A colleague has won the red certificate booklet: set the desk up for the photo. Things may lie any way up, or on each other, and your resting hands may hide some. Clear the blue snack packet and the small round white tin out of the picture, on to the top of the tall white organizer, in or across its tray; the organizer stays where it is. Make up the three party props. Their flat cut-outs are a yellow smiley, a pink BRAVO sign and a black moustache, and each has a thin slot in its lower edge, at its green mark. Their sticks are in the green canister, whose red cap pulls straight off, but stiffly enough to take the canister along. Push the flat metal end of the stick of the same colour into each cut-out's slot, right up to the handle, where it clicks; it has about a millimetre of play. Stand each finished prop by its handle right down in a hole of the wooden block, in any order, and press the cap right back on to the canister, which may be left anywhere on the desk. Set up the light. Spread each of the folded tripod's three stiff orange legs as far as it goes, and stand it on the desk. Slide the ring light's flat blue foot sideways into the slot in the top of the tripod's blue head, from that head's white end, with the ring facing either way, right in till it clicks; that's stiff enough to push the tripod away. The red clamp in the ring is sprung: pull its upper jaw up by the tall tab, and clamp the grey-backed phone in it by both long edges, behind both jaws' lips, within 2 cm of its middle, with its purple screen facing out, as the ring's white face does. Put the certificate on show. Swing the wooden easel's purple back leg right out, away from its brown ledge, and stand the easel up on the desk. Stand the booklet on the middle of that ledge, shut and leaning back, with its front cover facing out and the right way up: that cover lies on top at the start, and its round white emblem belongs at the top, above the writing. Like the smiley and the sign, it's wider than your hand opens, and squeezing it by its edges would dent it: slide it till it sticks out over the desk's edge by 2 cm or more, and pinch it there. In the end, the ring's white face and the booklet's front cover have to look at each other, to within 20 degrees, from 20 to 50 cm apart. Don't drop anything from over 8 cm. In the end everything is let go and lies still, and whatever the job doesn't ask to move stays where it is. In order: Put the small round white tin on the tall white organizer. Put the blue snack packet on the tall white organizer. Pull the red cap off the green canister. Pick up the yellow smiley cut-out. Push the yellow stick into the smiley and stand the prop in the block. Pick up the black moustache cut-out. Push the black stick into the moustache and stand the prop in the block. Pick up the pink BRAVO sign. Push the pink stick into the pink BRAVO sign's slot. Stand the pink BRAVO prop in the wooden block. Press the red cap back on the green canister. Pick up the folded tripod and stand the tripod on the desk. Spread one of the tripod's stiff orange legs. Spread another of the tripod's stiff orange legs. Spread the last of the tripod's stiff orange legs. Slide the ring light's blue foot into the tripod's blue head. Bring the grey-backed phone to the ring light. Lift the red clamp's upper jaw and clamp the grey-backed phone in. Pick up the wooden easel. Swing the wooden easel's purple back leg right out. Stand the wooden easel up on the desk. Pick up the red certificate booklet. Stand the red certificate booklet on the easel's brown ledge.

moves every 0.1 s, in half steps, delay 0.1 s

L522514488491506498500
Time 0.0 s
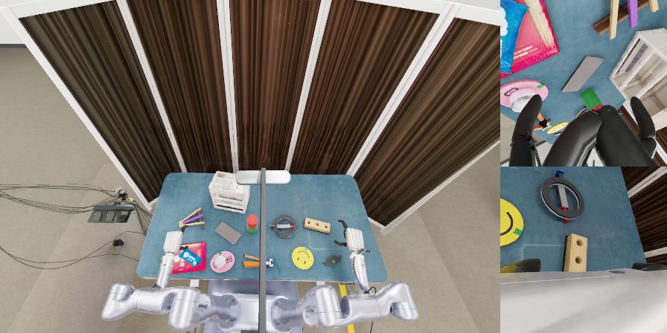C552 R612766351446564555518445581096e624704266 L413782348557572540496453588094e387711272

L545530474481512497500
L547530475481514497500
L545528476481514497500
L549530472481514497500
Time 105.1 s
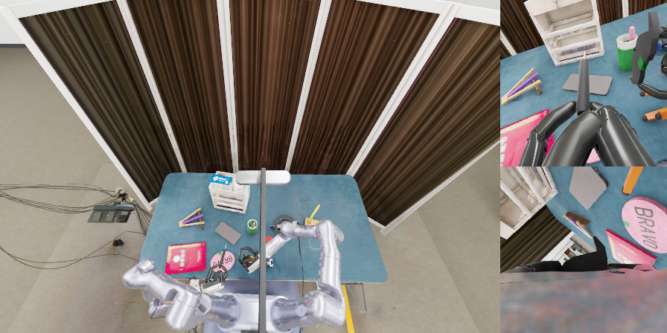C552 R486785328430537561475567430048e579701324 L463777311511529595594527481011e397720293

R459498501498504517490 L490514454510508504493
R467500500499504513490 L492512464509506502493
R467498500498504511490 L494510462509506502493
R469498499498504511490 L495510463507506504493
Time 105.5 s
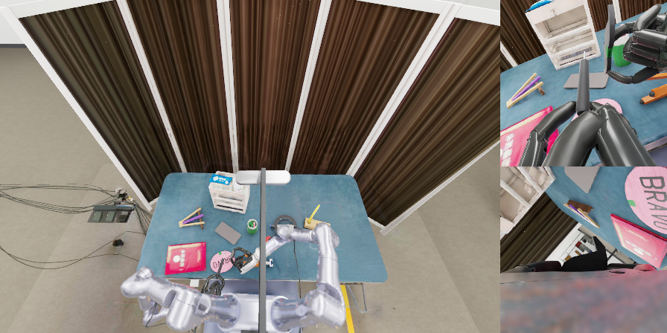C552 R477785327428530562466563430048e578710323 L460780301515521596592533478011e396724287

R476498500499502510490 L496506472506504503493
R482500500499502507490 L496506478504504501493
R485500502499502507490 L498506482504504501493
R486500501500502506490 L499504483
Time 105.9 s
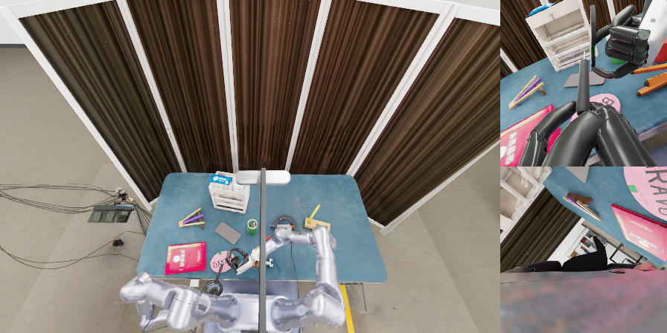C552 R473785327427526563461561430048e576715323 L459782296518518597590536476011e396726283

R489498501499502504490 L499502483503502500493
R489498501499502504490 L498502485504502501493
R487498502500502506490 L499504486504502501493
R489500501 L499502489
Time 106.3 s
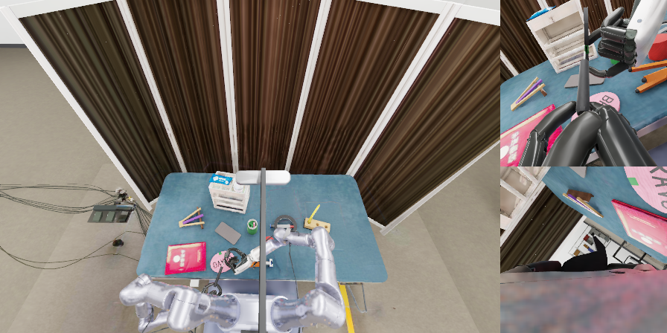C552 R470785327426523564459559431048e575718322 L458783293519515597589538476011e396727281

R496500502 L501500493
hold
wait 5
L496504510504504498493
L492508517507508498493
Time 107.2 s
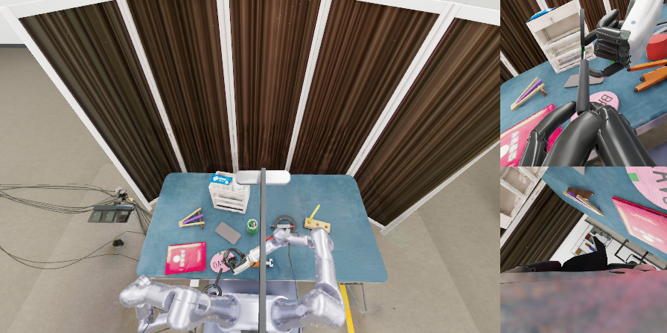C552 R469784327426523564458559431048e575719322 L458783292520515597589538475011e396728280

L495506517507506498493
L501502514
L502502515501502499493
L501502517503504500493
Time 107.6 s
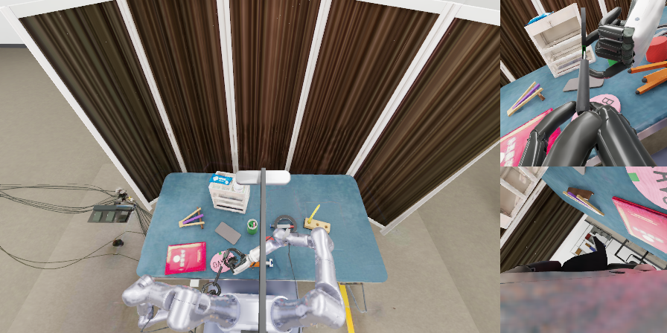C552 R469784327426522564458559431048e575719322 L457784295524512596589537474011e397729281

L504500517
L505498515
L505498515
L502498513
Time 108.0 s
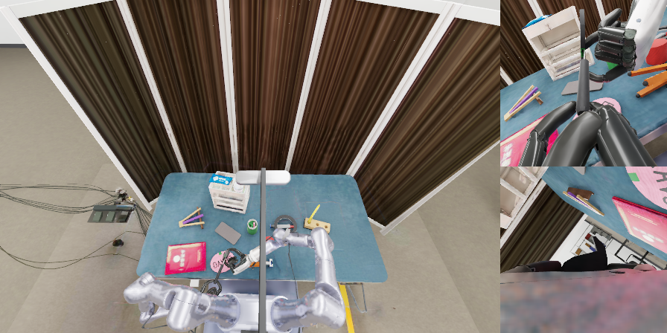C552 R469784327427522564458559431048e575719322 L458784297526511596588538472011e398729283

L499498507
L497500506
L497500506
L499500504
L499500504
L497500506
L497498506
L499498504
L499500504
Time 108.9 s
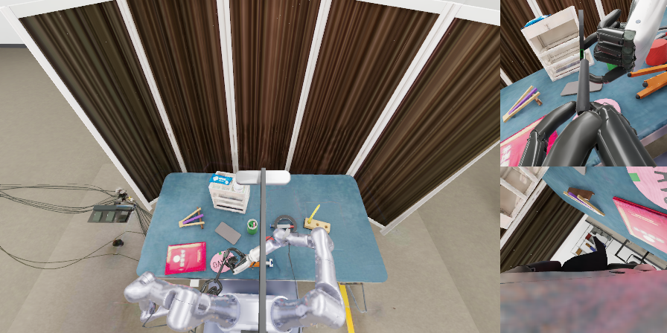C552 R469784327427522564458559431048e575719322 L459784298526511596588537472011e398729284

L497500506
L497500506
L499500504
L495500506
L490502508
L493506507
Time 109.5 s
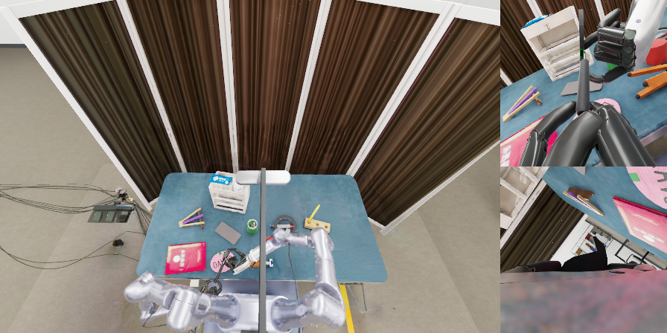C552 R469784327427522564458559431048e575719322 L458784298526511596588538472011e398729284

L499508507
L504502504
L508494500
L506486500
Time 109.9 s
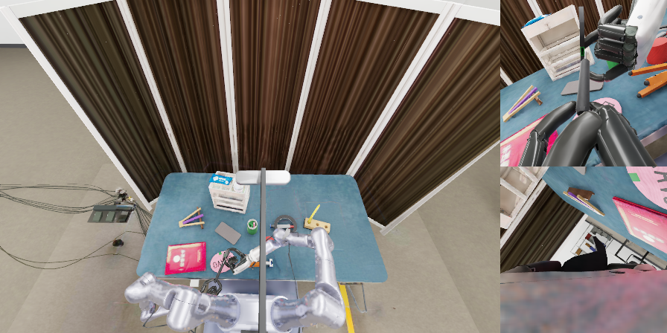C552 R469784327427522564458559431048e575719322 L458785298525510596588538472011e398729284

L499484501
L493494505
L490504505
L490506508
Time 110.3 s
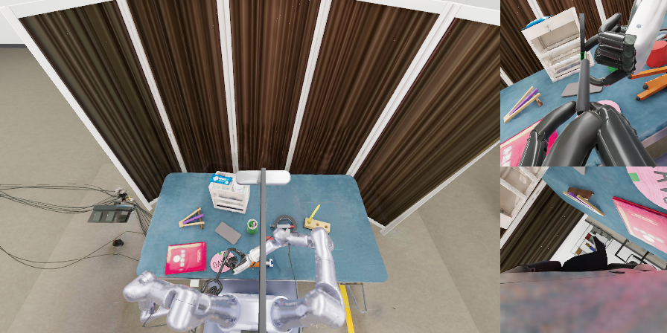C552 R469784327427522564458559431048e575719322 L459783298526511596588537472011e398728284

L497504506
L502504504
L502502504
hold
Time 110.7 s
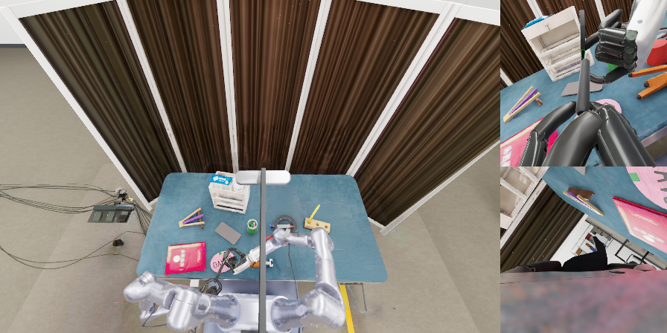C552 R469784327427522564458559431048e575719322 L458784298526511596588538472011e398729284

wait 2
L497502495
L494502486
L492502485
L495500490
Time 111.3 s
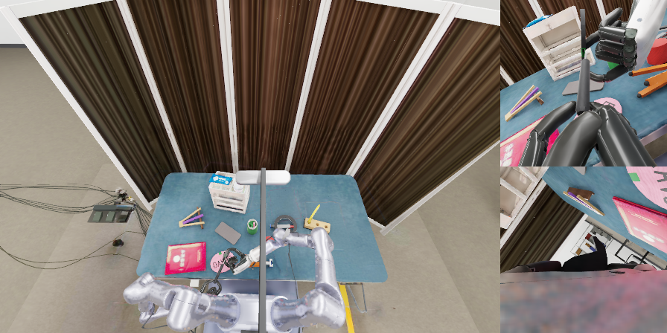C552 R469784327427522564458559431048e575719322 L458784297525510596588538473011e398729283

L498502490
L498502487
L496502486
L496502486
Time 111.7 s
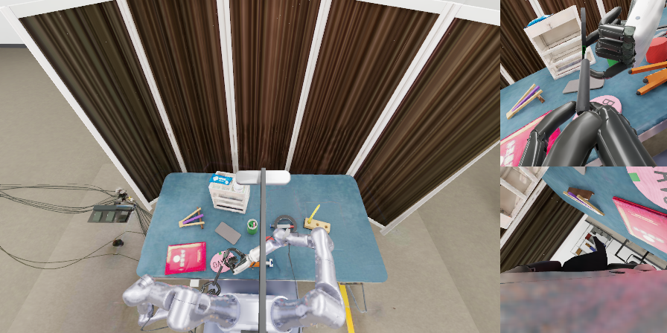C552 R469784327427522564458559431048e575719322 L457785295525510596589538473011e397730281

L498500490
L500500494
hold
hold
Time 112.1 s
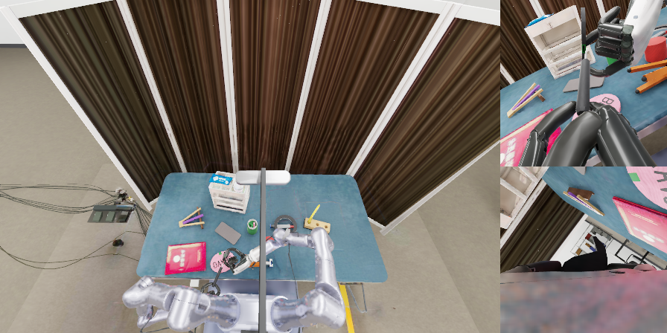C552 R469784327427522564458559431048e575719322 L456785294525510596589538473011e397730280

L503502508503498497493
L505504518505496497493
L505504518
L504502514
L506500514
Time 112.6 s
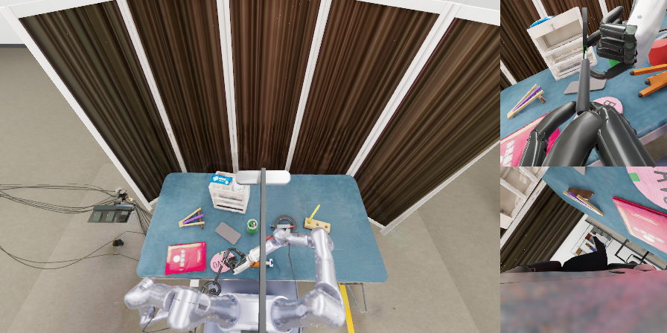C552 R469784327427522564458559431048e575719322 L457785296523508597589537475011e398732280

L505498515501498499493
L505498515
L505498515
L505496515
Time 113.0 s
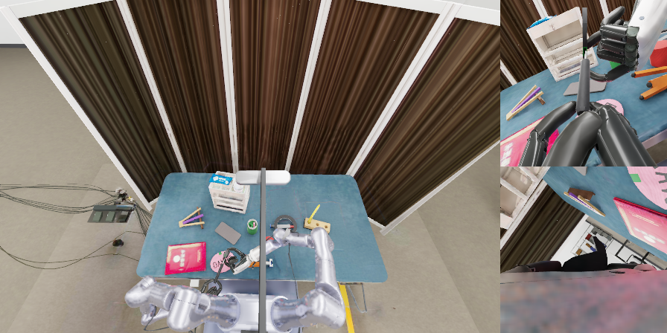C552 R470785328427522565457559431048e575719322 L458786298523508597590537476011e399732281

R498498493 L503496511
R497498492 L502496510
R497498492 L500496508
R497498492 L500496508
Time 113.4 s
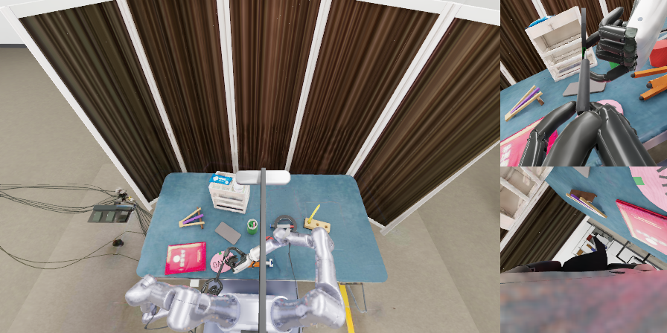C552 R470785329428522565457559432048e575719322 L458786299523508597590537475011e399731282

R497498489 L500496508
R497498489 L502496507
R497498489 L502496507
R497498489 L500496508
R497498489 L500496508
R497498489 L499496507
R497498489 L499496507
R497498489 L500496508
R497498489 L500496508
R497498489 L498498509
R498498490 L493500510
R498498490 L496502510
R498498490 L499506510
R497498492 L505500507
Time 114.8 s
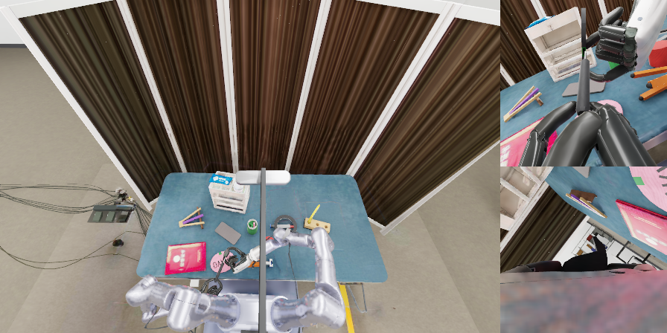C552 R470785329428522565457559432048e575719322 L458786299524508597590537475011e399732282

R497498492 L509494505
R497496489 L504486504
L497484503
R502500507 L490494505
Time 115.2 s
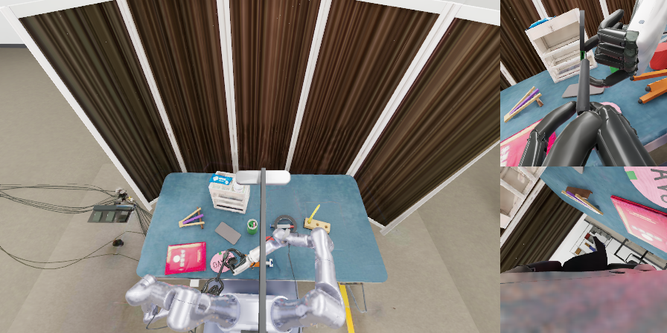C552 R469784326426523563458558430048e575719322 L460785299523508597590537476011e399731282

R503502508 L489502509
R503504508 L489504509
R503504508 L497502506
R503504508 L502502504
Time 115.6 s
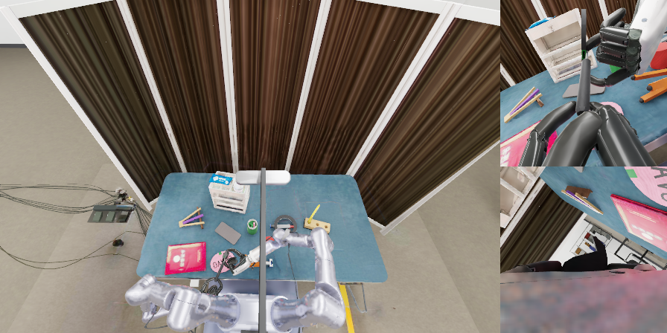C552 R469784326426522563458558430048e575719322 L459785299524507597590537475011e399731282

R503502508 L502502504
R502502507
R502502507
R502502507
R502502507
R502502507
R503502505
R503502505
R502502504
R502502504
R502502504
R502502504
R502502504
hold
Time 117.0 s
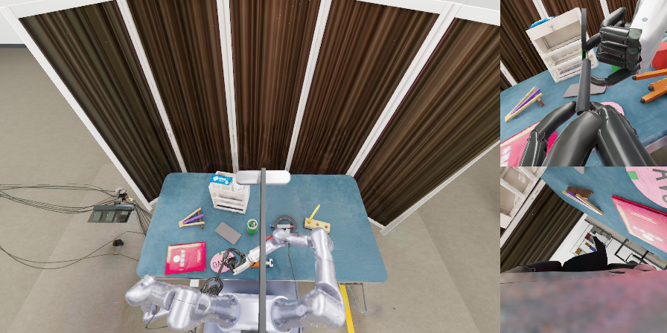C552 R469784327426522564458558431048e575719322 L459785300523507597590537476011e399731282

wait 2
L495500493
L494502486
L493502483
L497502489
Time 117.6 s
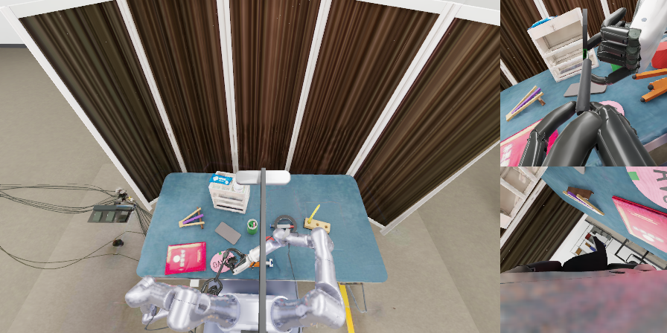C552 R469784327426522564458559431048e575719322 L458785299522507597590537477011e399732281

L495502490
L495504488
L495504485
L496504483
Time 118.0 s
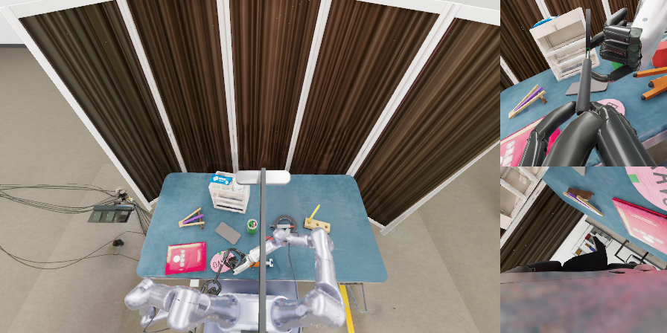C552 R469785327427523564458559431048e575719322 L457785297522507597590537477011e399732279

R499496499 L499504489
L501504493
L503502494
L503502494
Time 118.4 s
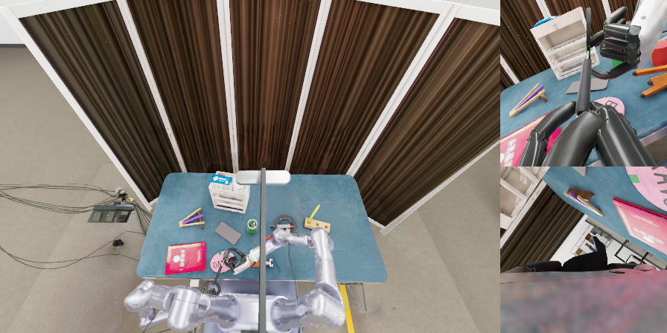C552 R469785327427522564458559431048e575719322 L456786296522507597590537477011e399733278

L501502496
L501504496
L501504496
L503502494
L503502494
L501502496
L501504496
L501504496
L501502496
L504504504501500499493
L508508510501498499493
L508506510
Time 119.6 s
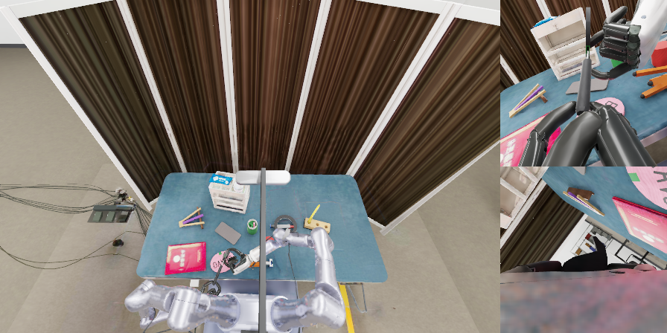C552 R469784327427522564458559431048e575719322 L457786296521506598591536478011e399733278

L506504508
L506502508500500500493
L505502507
L506500508
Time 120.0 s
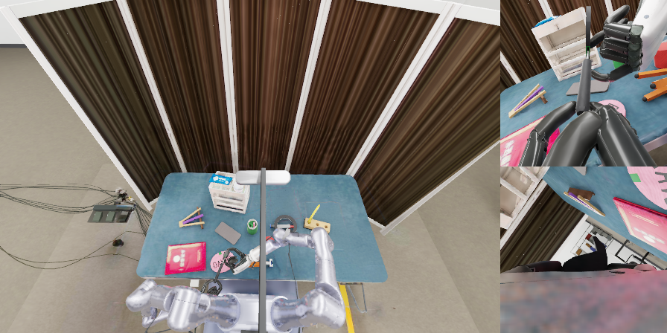C552 R469784328427522564458559431048e575719322 L458786298520505598591536479011e399734278

L508500512
L505502510
L502504504
L500504500
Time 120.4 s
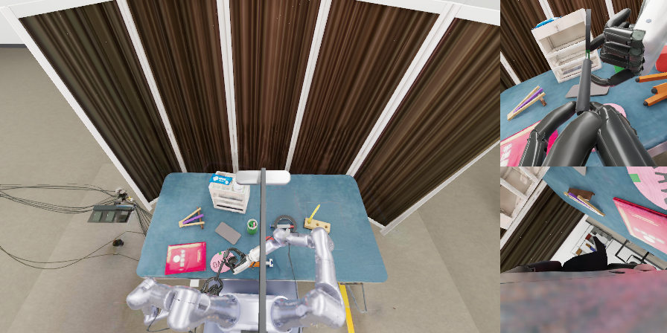C552 R469785328427522564458559431048e575719322 L459785300520505598591535480011e400733279

L500504500
L500504497
L500504497
L499504499
L499504499
L501504499
L501504499
L499504499
L499504499
L499504499
L500504497
L503502508
L508500518
L508502518
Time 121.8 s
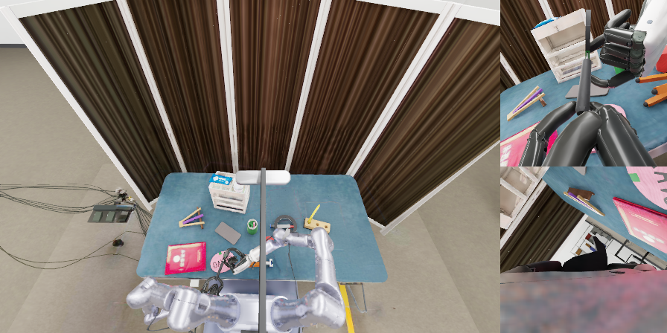C552 R469785327427522564458559431048e575719322 L459785301520505598591535480011e400733280

L506502514
L505502512
L505502512
L503502508
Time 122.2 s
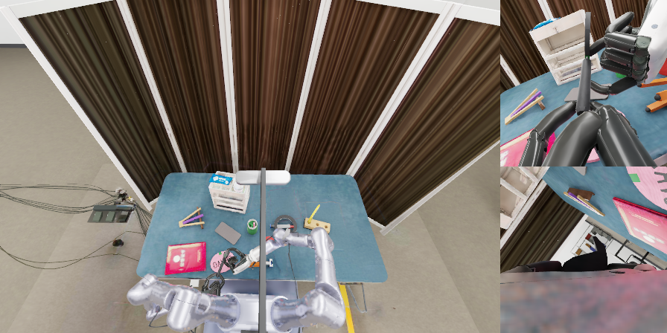C552 R469785327427522564458559431048e575719322 L460785304520505598591535480011e400732283

L505502507
L505502510
L506502511
R498500496 L505500507
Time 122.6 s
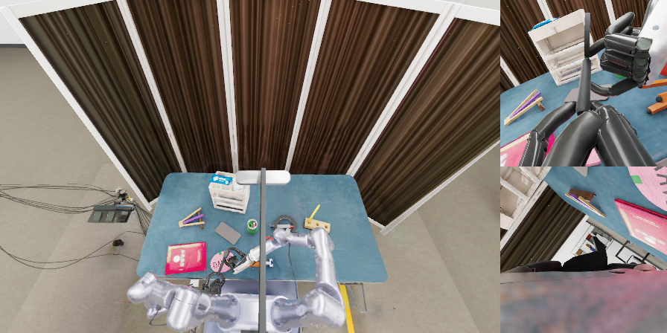C552 R470785328427522565457559432048e575719322 L461785306520506598591536479011e400731284

R498498493 L503500505
R497498492
R498498490
R498498490
R498498490
R498498490
R498498490
R498498490
R498498490
R498498490
R498498490
R498498490
R498498490 L501500501501502501529
R498498490 L501500501501502501529
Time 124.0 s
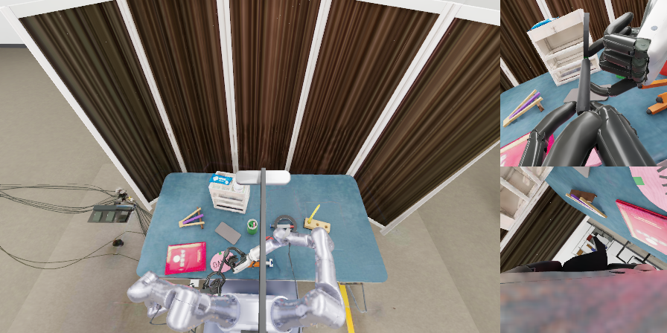C552 R470785329427522565457559432048e575719322 L461785306520506598591536479013e400731285

R497500492 L501500501500502500517
R502504507 L500502500500500500505
R502502507
R502502507
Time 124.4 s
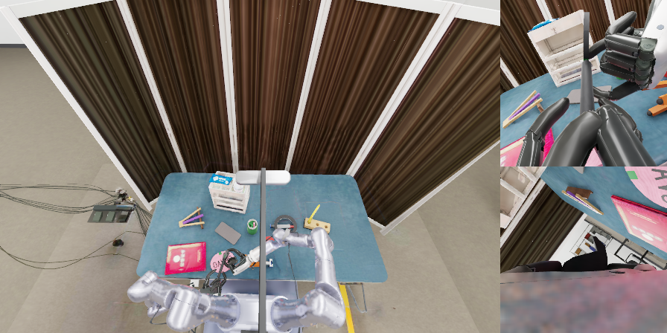C552 R469784327426523564458558430048e575719322 L461784307520505598591536479031e400731285

R502502504
R502502504 L498502485
R502502507 L496500472
R502502507 L495500466
R502502507 L497502479
R502502507 L498502482
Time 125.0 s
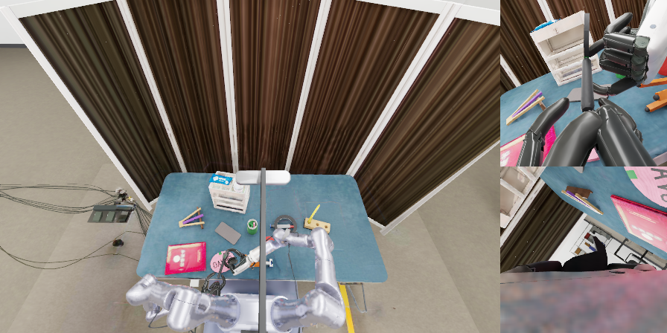C552 R469784326426522563458558430048e575719322 L460784303520505598591536480031e399731282

R502502507 L498500482
R502502507 L499500480
R502502507 L498500482
R502502504 L498502482
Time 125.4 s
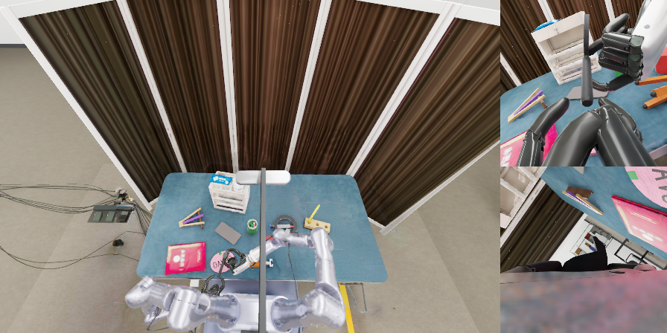C552 R469784327426522564458558431048e575719322 L460784300520505598591536480031e399732280

L498502482
L499500486
L501500490
L500502494
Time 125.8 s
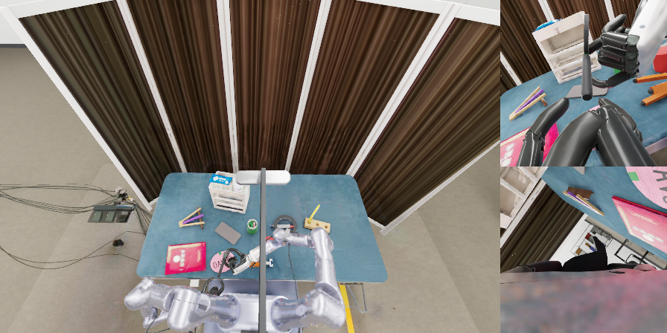C552 R469784327426522564458559431048e575719322 L459784298520505598591536480031e398732279

L501502496
L501502496
L501500496
L501500496
L501502496
L501502496
L501502496
L501502496
L501500496
hold
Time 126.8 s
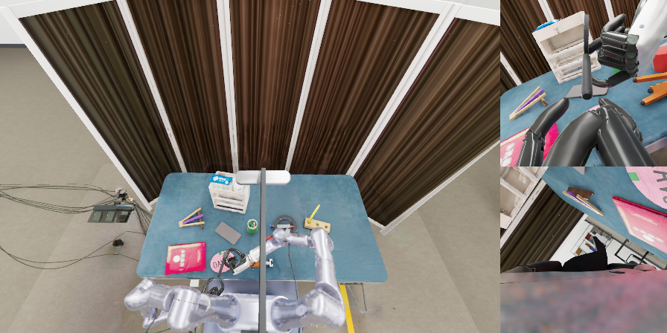C552 R469784327426522564458559431048e576719322 L459784297520505598591536480031e398732279

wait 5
R530498503505502497490
R560498505514502494490
R573500506516502491490
R545500503511502494490
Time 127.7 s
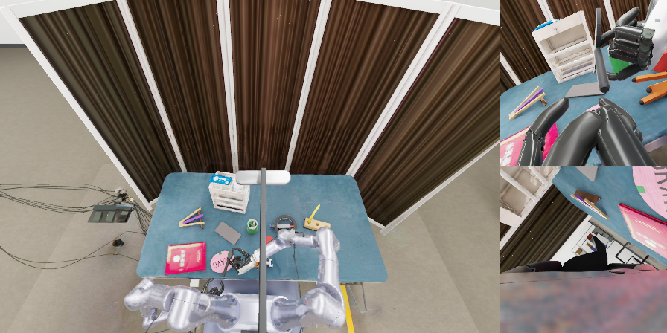C552 R477784328428520566459564435048e581716321 L459784297520505598591536479031e398732279

R545498503511502494490
R560496502515502492490
R573500506516504491490
R545500503511504494490
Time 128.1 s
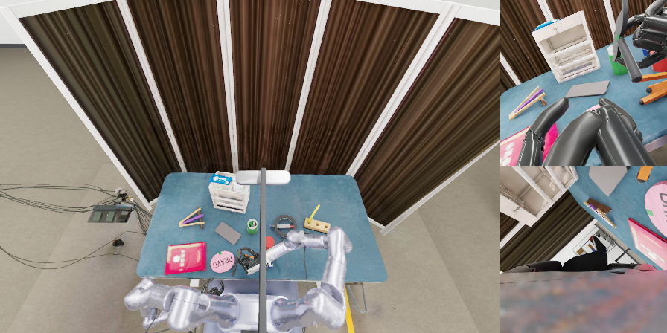C552 R488784329430517569462572443048e590710318 L459784297520505598591536479031e398732279

R545500503511504494490
R560496505515502492490
R573500509516504491490
R544498505508502494490
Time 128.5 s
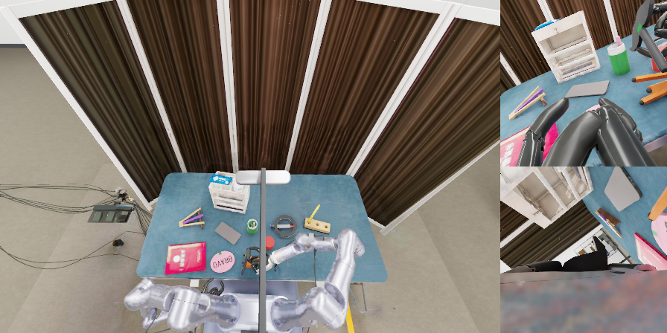C552 R500783330432514572464580451048e598704314 L459784297520505598591536479031e398732279

R545498503508502494490
R558496504514502494490
R571500510516506491490
R543498506511504494490
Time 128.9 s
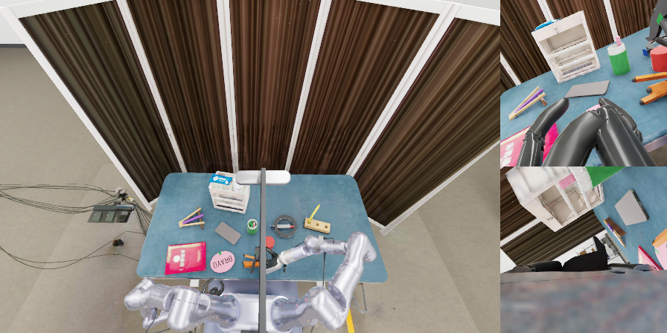C552 R512783332435510575468586460048e605700308 L459784297520505598591536479031e398732279

R543498506510502495490
R557496508514502494490
R572498513516506491490
R543498506508504494490
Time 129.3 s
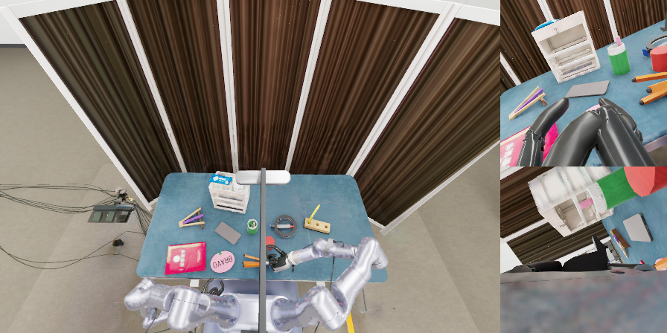C552 R523783334437506577471591469048e611696302 L459784297520505598591536479031e398732279

R543498509508504494490
R556496513514504494490
R570498515515506492490
R543498509508504494490
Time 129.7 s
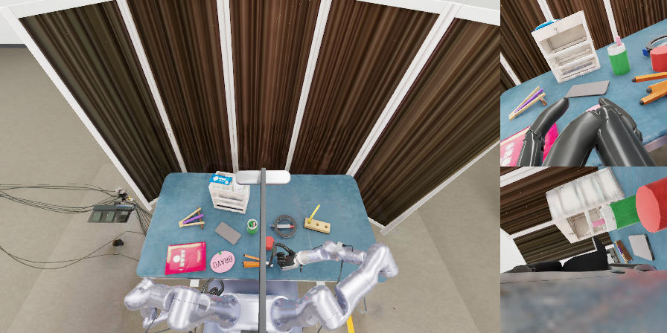C552 R534782336439502580475594478048e615693295 L459784297520505598591536479031e398732279

R543498512508504494490
R555496517514504494490
R570500520515506492490
R543500512508504494490
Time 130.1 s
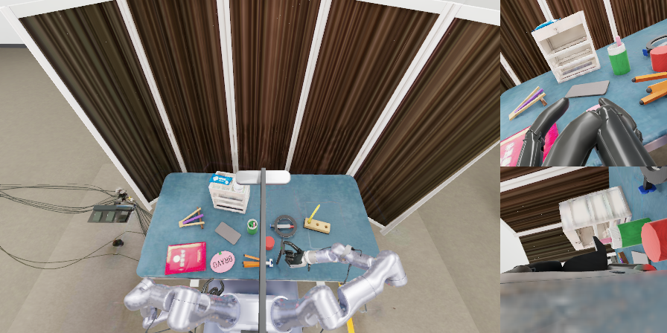C552 R545782339442498581480597488048e619692288 L459784297520505598591536479031e398732279

R540500512508504494490e505492483
R553496518514504494490
R571500526512508492490
R540498515507506495490
